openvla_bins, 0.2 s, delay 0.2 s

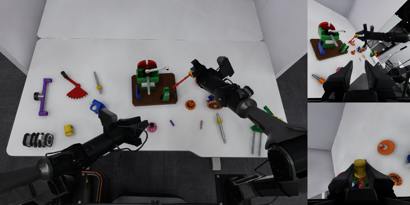R 169 -122 804, -25 -45 86, 55 66 51, 31. L -42 65 669, 75 -39 53, 65 25 -72, 33. Camera 849, 2 -39 -92

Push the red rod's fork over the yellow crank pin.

112 142 119 137 119 121 0 128 128 128 128 128 128 82
